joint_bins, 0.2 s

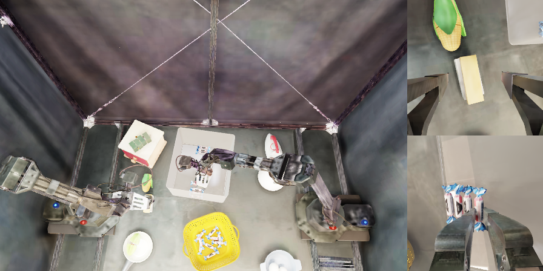R joints -22 35 -6 26 52 -27, 129 43 28, -25 30 -92, 95 -12 -30, 9. L joints -14 -32 65 38 49 -117, 44 263 86, 36 -32 -87, -21 -94 26, 62. Camera -220 12 1243, 43 1 -90, 2 -100 0

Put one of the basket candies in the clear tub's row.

128 128 128 128 128 128 15 128 128 128 128 128 128 253
